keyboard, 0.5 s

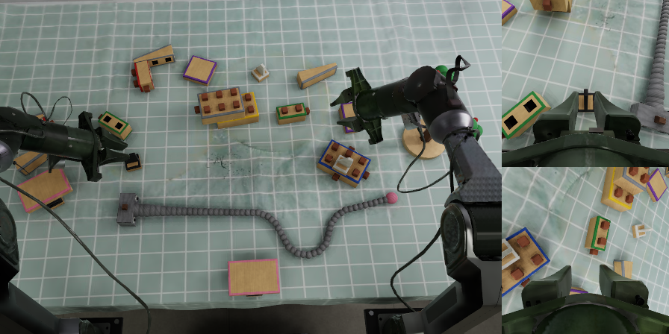R 182 739 424, -45 84 31, -36 -49 80, 32. L -267 786 356, 62 76 17, 27 0 -96, 19. Camera 856, 0 93 38, 100 0 0

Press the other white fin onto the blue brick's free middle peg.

R> a19 f6 w33 i10 q15 l8 L> x1
